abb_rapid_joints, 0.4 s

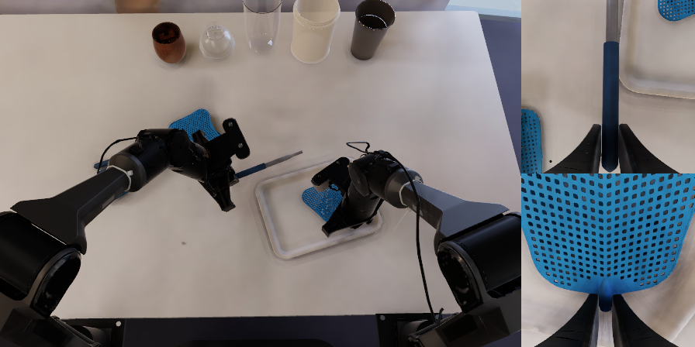R joints 25 102 -48 0 46 -13, 237 -203 15, -9 -6 -99, 57 -82 0, 9. L joints -30 103 -64 -28 38 58, 310 46 78, 13 -39 -91, -93 -37 2, 13. Camera 2 -7 858, 38 -1 -93, -1 -100 0
T_ROB_R: MoveAbsJ [24.9,102.1,-47.7,0.3,46.5,-13.1], vmax, fine, tool0;
T_ROB_R: g_MoveTo 8.6;
T_ROB_L: MoveAbsJ [-30.0,103.1,-63.5,-28.3,38.4,58.1], vmax, fine, tool0;
T_ROB_L: g_MoveTo 13.4;

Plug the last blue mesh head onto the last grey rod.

T_ROB_R: MoveAbsJ [23.8,97.8,-51.0,1.7,53.1,-8.7], vmax, fine, tool0;
T_ROB_R: g_MoveTo 0.0;
T_ROB_L: g_MoveTo 0.0;
